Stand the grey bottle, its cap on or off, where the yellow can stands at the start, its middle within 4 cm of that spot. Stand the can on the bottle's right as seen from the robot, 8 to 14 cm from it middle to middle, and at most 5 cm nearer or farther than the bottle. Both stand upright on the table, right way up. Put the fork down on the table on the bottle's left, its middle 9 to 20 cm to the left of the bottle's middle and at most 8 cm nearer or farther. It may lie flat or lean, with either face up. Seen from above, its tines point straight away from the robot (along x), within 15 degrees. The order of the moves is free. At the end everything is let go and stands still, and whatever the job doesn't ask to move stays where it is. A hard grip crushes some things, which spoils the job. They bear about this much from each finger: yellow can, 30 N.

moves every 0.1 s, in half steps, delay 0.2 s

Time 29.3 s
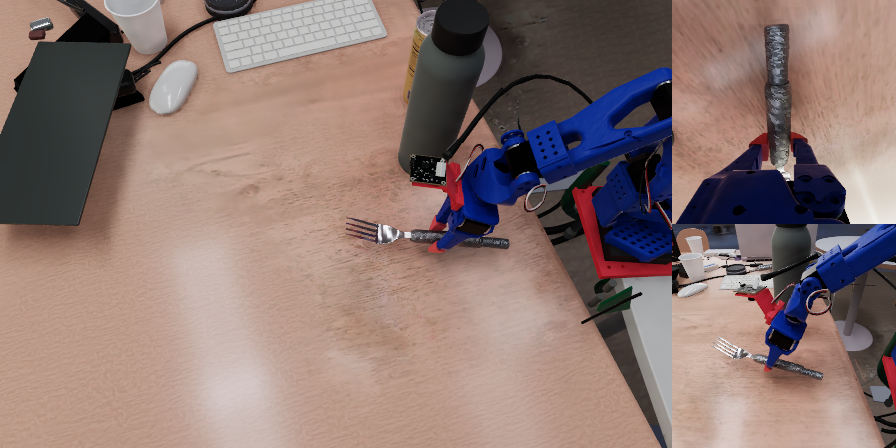C563 R531647315463593494507509599019

R503520505
R503520505
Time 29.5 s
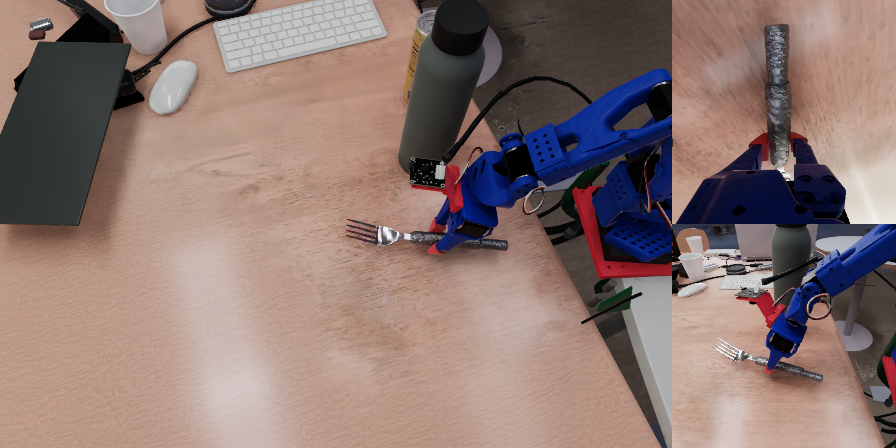C563 R531648315463593495507509599019

R503520505
R503514505
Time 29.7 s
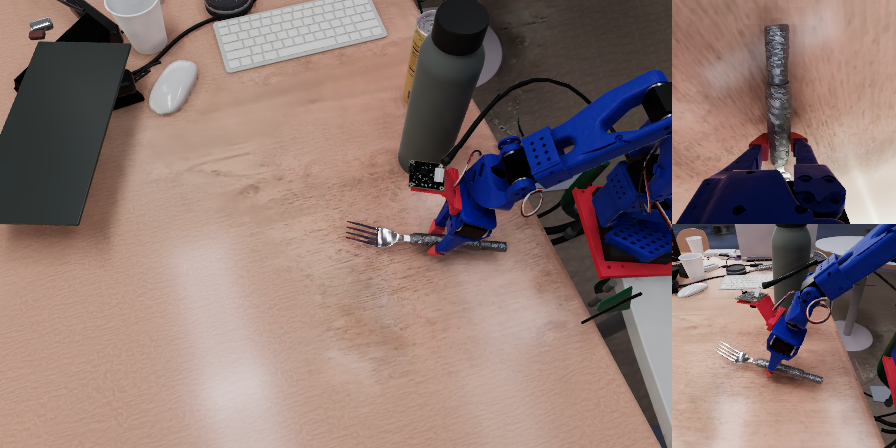C563 R531650315463593495507509599019

R505508505
R505506504
